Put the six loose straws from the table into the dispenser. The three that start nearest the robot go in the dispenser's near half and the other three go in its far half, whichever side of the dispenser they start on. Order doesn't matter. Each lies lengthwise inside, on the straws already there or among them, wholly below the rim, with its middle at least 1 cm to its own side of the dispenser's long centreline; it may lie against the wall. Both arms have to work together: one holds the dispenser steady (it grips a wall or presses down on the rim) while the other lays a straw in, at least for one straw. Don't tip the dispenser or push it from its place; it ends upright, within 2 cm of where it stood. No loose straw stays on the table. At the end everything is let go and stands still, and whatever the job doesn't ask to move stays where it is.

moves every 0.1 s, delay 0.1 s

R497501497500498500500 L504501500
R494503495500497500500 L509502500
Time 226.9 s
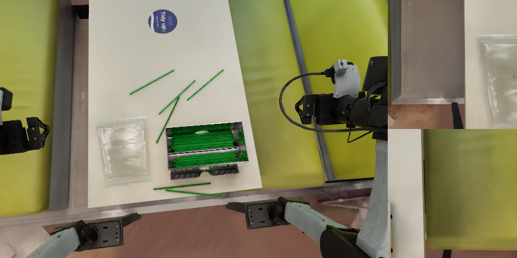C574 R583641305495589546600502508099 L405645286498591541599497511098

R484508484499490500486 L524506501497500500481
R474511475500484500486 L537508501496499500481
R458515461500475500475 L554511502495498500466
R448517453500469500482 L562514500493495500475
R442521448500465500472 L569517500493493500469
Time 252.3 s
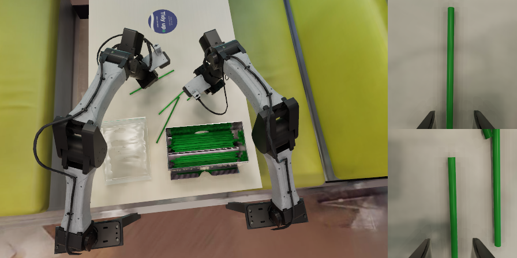C574 R513705344471596501435480573027 L472705357533590529556505418024

R499510502501500497500 L507493504503503496500
R499510502501500497500 L507493504503503497500
R499510502501499497500 L507493504503503497500
R499510502501499497500 L507493504503503497500
R499509502 L507493504503503497500
R500508502 L507493504503503497500
R500507503 L507493504502503497500
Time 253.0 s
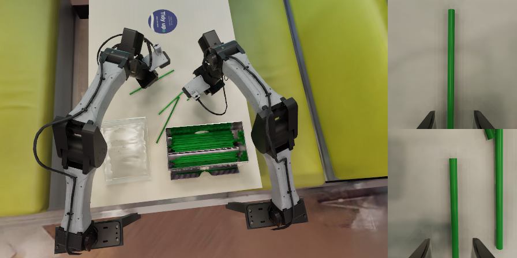C574 R513705344472596501434480573027 L472705357534590529556506417024

R500507503 L507493504502503496500
R500507503 L506493504502502497500
R500507503 L506496503502502497500
R500507503 L505496503502502497500
R500507503 L505496503502502497500
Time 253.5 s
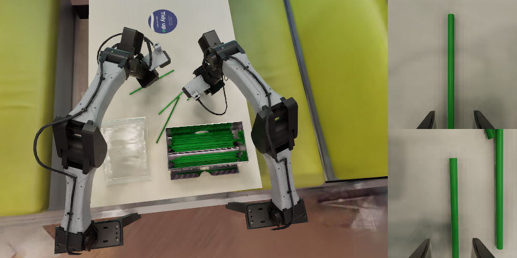C574 R513705344472596501434480573027 L472704358535589529555506417024

R499506502 L505496502501502498500
R499503502 L504497502
R498500501 L504496502
R499499501 L504497502
L504497501
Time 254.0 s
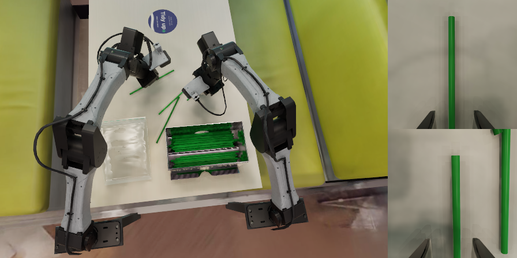C574 R513707344473596501434481573027 L473704358535589530555506417024

L504497501
L504497501
L504497501
L504497501
L504497501
R499502501 L504497501
R498506502 L504497501
R497510503 L503498501
R497513503499500499500 L502499501
R497514503
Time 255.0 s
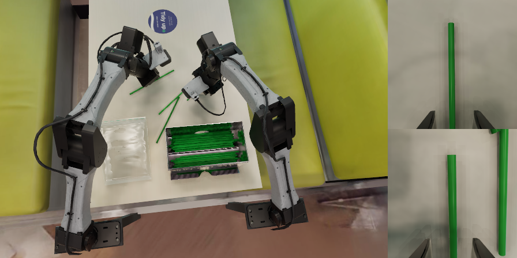C574 R513709345473596501434481572027 L473703358537588530554506416024

R498512503
R499510501 L500502498
R500511500 L500501498
R501515498499500499491
R501518498499500499491 L500501499
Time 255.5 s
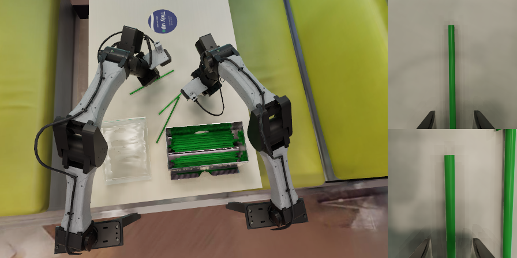C574 R512712346474596501433481572025 L474703359537588530554506416024

R501517498499500499486 L500501499
R501517498499500499491
R501512498499500499495
R500508499
R501506499499500499493
